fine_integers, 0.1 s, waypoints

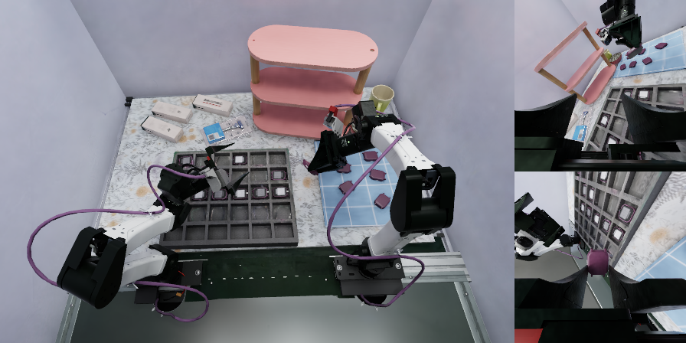R 261 -150 183, 7 83 -56, 23 -56 -80, 40. L 270 75 229, 43 -90 11, -69 -40 -60, 91. Camera -197 9 938, 51 1 -86, -2 -100 -3
26128,-14973,18328,-21578,-2108,-2106,4007,27015,7484,22859,12001,-14606,20446,9120

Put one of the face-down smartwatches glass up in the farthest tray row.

28814,-7034,22828,-18552,2516,1194,2908,25922,3509,23859,6186,-18151,21860,9120
